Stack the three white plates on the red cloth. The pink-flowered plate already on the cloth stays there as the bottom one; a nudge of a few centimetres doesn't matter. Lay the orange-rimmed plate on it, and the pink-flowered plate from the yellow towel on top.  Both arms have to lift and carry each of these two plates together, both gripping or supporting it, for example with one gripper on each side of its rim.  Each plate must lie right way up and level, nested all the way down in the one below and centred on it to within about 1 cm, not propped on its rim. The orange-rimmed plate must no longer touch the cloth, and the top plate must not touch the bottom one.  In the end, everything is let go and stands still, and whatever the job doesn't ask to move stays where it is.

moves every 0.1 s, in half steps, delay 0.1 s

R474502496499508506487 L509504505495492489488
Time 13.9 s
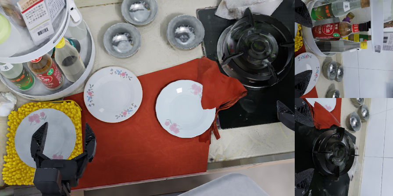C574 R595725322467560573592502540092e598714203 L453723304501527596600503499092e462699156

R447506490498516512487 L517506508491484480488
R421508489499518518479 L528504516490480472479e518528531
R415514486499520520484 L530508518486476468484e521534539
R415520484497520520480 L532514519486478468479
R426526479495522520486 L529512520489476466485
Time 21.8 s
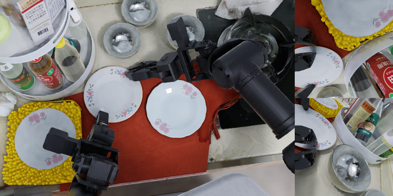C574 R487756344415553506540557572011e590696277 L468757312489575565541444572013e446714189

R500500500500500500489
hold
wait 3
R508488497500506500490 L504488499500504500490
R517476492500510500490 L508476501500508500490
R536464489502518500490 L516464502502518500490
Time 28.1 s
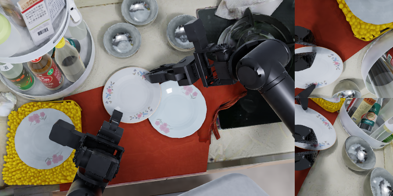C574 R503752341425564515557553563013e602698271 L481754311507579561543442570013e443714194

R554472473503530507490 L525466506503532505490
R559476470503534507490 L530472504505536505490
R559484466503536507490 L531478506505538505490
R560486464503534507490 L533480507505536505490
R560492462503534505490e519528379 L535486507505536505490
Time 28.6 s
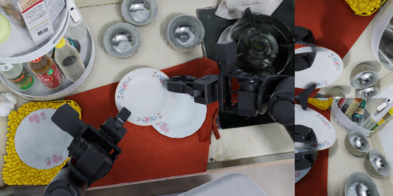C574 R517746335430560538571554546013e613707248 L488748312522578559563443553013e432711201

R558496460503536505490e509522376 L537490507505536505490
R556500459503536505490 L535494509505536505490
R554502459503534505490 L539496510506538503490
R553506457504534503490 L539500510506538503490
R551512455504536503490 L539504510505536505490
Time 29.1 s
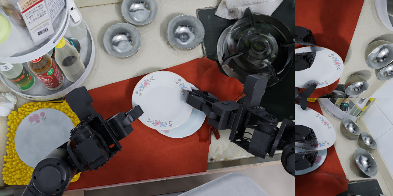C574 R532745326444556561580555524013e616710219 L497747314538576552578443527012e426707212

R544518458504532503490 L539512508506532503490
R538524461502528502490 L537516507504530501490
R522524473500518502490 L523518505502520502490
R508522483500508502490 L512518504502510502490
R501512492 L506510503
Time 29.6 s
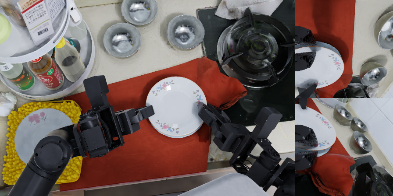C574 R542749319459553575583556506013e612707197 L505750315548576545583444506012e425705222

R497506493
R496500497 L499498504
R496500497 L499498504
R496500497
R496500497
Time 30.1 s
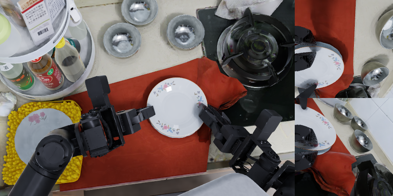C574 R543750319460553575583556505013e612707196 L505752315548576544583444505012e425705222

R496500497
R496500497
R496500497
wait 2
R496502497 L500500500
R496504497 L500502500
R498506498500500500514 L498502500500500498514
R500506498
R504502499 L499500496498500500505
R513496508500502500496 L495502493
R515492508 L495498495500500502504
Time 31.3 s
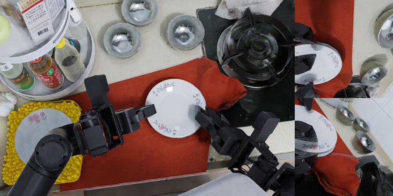C574 R541751317458553574582557506024e611707196 L505751316548575545583444505022e424705223

R517490508500502498504 L493496495500500500505
R523484509503502496505 L489490494
R527480512 L485490494
R524472514 L486482496
R522470515 L488476498
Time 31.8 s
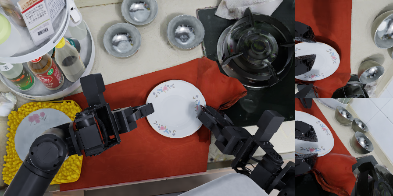C574 R543748317458553573582557506025e613706196 L503748316549575545582443505025e423704223

R518470517 L492476503
R514472518 L493482503
R512480516 L496490499
R514486516 L496494497
R514492512 L497498495
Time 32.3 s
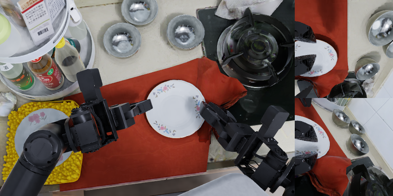C574 R543743318458553573582557506025e614706197 L502743317549575545582443505025e422703224

R514494512 L497502495
R513496510 L497504495
R513496510 L497504495
R513496510 L497504495
R513496510 L497504495
R513496510 L499504496
R509498507 L499504496
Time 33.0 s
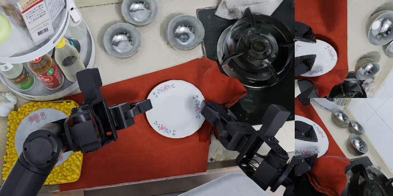C574 R544743319459553574583556506025e614706198 L502742317549575545582444505025e422702224

R505498505
R504498503
R504500503
R504500503
R504500503
R504500503
R504500503
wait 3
R474496498498494500500 L477494491500496500500
R446490494498488500500 L454488483500490500500
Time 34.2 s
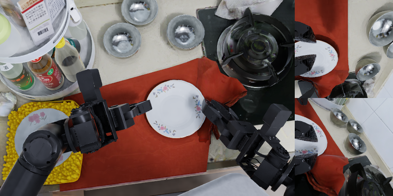C574 R544742320459554574583555506025e613707200 L500742316548575545583444505025e420701221

R415484488498482500500 L429488476500484502500
R397484485496480499500 L418488468500482500500
R375480486496474501500 L401488460500478500500
R365482485496472501500 L389490456500476502500
R361484484496472501500 L384492451500476502500
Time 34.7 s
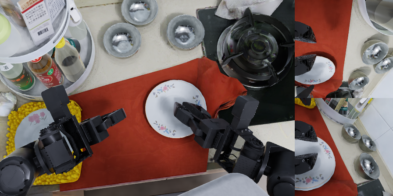C574 R521740317448557564582554518025e607713211 L481739309541575552581444518025e411694206

R357486482496470499500 L382494451498474502500
R357490484496470499500 L380500451498474502500
R357490484496470501500 L379500453500474502500e519474396
R357496482494470499500e434498598 L378504450500472502500
R357498482494470499500e433488600 L377504452500472500500
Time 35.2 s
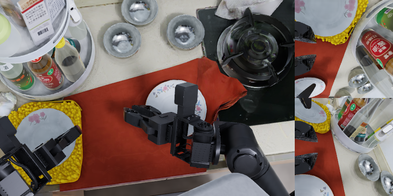C574 R486739313435560546575555536025e589718232 L452738297529575559575444535025e408682181

R363504483496470497500 L379508455500474500500
R368506479496472497500 L381514457498474500500
R387512482496476499500 L398518461498476500500
R403514484498478500500e458466571 L414518466500480500500
R429520488498484498500e480466570 L435520473500484500500
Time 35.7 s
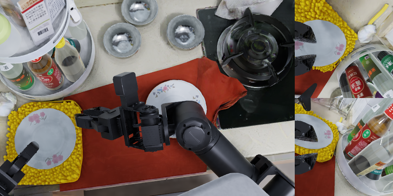C574 R455741309427562527566557549025e572713251 L426741286517575564567444549025e416679165

R445520490499486496500 L447522478500486500500
R473518492500490498500 L471514488500492500500
R487502494 L489508494
R497502495
R499502496
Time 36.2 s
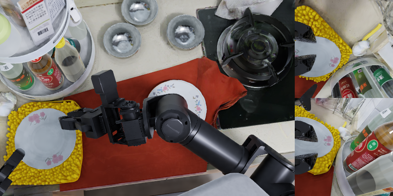C574 R446743308425563521562556554025e569708261 L418744283512575565564444553025e419680162

R499502496
R499502496
R499502496
R499502496
R499502496
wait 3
R506516503 L492514497
R511530506 L487530492
R508546499 L497544495
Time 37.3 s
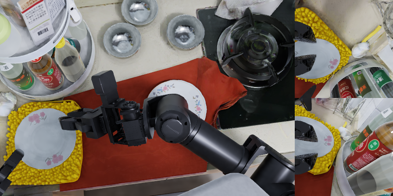C574 R446745308425562521562556555025e570708261 L416746283511575565563444554025e420680162

R497548492e512494512 L508548503
R492540487e510492518 L513538508
R495530491 L513526508
R497512493500500498492 L507512505500500498493
R500504498500500498492 L502502500500500498493
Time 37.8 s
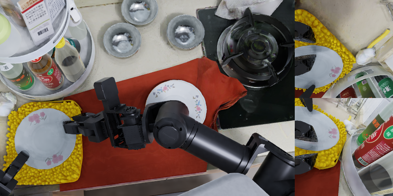C574 R446754307425563521563556554024e572708263 L417755283511576565563444554025e420683163

R500500498498500500486e511488522 L498500498500500500486
R500500498498500500490e514486526 L498500498500500500489
R505504505502500498484 L500500498500502500483
R500500500502500500488 L500500498500502500488
R502500500500500500489 L502500498500500500488
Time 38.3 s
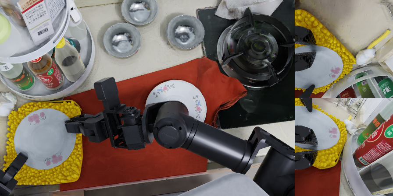C574 R446754307425563521563556554011e574706265 L417755283511575565563444554013e421683164

R502500500500500498489 L502500498500500500489
R502500500500500498489
hold
hold
hold
hold
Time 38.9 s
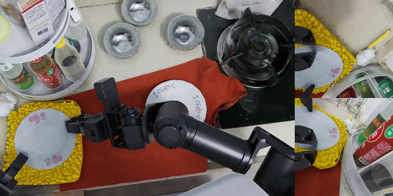C574 R446754307425563521563556554011e574706265 L417755283511575565563444554013e421683163

hold
R508488501 L508488503500502500490
R516478502500504500490 L517474508500504500490
R535468507500508502490 L534464517500508500490
R553466508500510502490e557502498 L548462521500512500490
R573468510500514502490e574504492 L567466528502516500490
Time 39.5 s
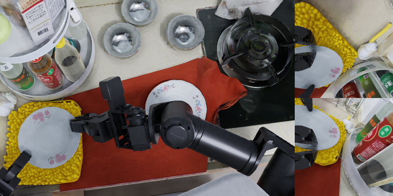C574 R451750307427564523565556552011e579707264 L422751285514576564564444552013e419683165

R587470512502516500490 L578470531502518500490
R595476513500516502490 L588476535500518500490
R599480514500518502490 L590478537500518500490
R599484514500518502490 L592482535502520500490
R599488512500518502490 L592486535502520500490
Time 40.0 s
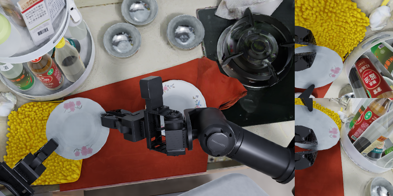C574 R474744310431564534572556542011e599707259 L442745292523576561571444542013e414684173

R601490512500520500490e571500443 L594490535500520500490
R601492512500520500490e567498439 L596492536500520500490
R601496512500520502490 L596494538502520500490
R601498512500518502490 L598496538502520500490
R601502512500518502490 L598500536500520500490
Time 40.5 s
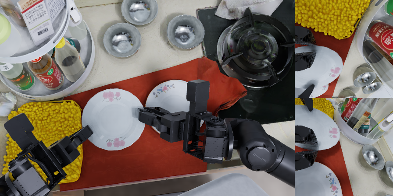C574 R500743313437564545578556530011e617705246 L465743301532576557577444530013e411690189

R602502510500520500490 L598502536500520500490
R602506510500520500490e559470442 L600506536500520498490
R599508512500518502490e555466441 L600508538500520498490
R595514511500518502490 L594512535500520500490
R590516509500518500490 L590514535500518500490
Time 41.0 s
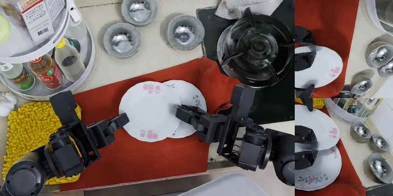C574 R526745316445563555581556516011e633697234 L489745310541576550581444517012e417700208

R572520506500514500490 L575518527500514500490
R556524506502510500490 L560522521500512498490
R534524503 L537522513500508498490
R518522501 L521520507
R506510501 L510510503
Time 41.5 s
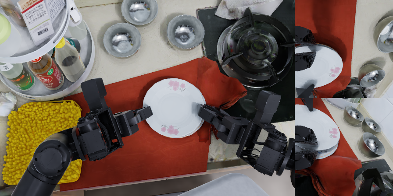C574 R541750318451563560583556509011e640691227 L503751315546576546583444508012e425706219

Re495506491 L504500501
Re495506493 L502496500
hold
hold
hold
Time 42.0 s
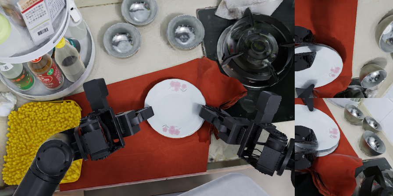C574 R541751318451563560583556509011e639691226 L504752315547576546583444508012e426706220

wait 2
R501500504 L505500505
R503502507 L507504509
R503502505498502500514 L505506507500500500514
R502502502 L502504502
R502498502500500500505 L498502500500500500505
R502494502 L494500499
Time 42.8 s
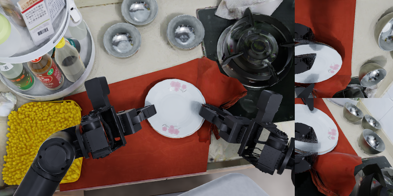C574 R542752319451564560583556508020e639691227 L505752316547575546582444508021e426706221

R504492501500500500504 L492498499500500502504
R506492499500500500506 L490496501500500502505
R510490499500500500505 L488492500500500500505
R514486500 L482488501
R513470510500500500519 L479474509500498502519
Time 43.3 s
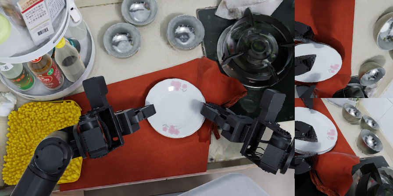C574 R544749319451563560583556508024e641689227 L504750316548575546582444507025e425706221

R512460516500500500518 L478466515498498502518
R514454526502498500531 L476458525500498500531
R518454533502498500523 L469462530502498502523
R516460533502500498533 L468470530502498502533
R514466530500500498523 L470476528500498502524
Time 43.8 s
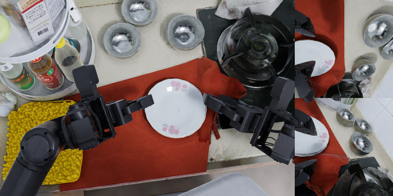C574 R547740324451563560582556508059e644684230 L500740320548575546582443507059e423703225

R509478520500500500528 L477486521498498502529
R509484520502500500519e499500504 L483492518500498502520
R503494507500500500512 L489500509500500502512
R501496504500502500505 L492504503500500502505
L492506501
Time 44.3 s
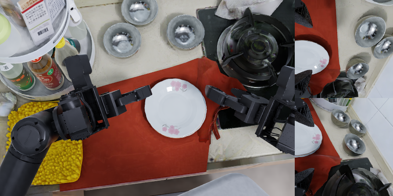C574 R549736328451563560582556509091e645683232 L497736324547575546582444507092e422701229

L494506501
L494506501
L494506501
L494506501
L494506501
L496504499
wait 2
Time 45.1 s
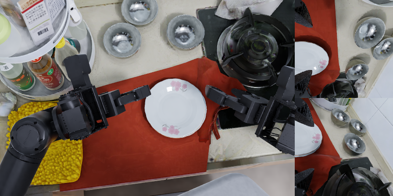C574 R549736328451563560583556508092e645683232 L496736324547575546583444507093e421701229

hold
hold
hold
hold
hold
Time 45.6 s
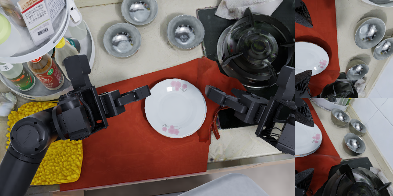C574 R549736328451563560583556508092e645683232 L496737324547575546583444507093e421701228

hold
hold
hold
hold
hold
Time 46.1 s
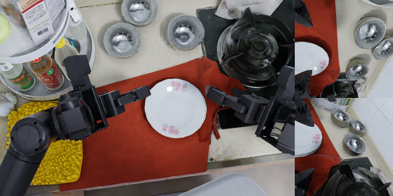C574 R549736328451563560583556508092e645683232 L496737324547575546583444507093e421701228

done
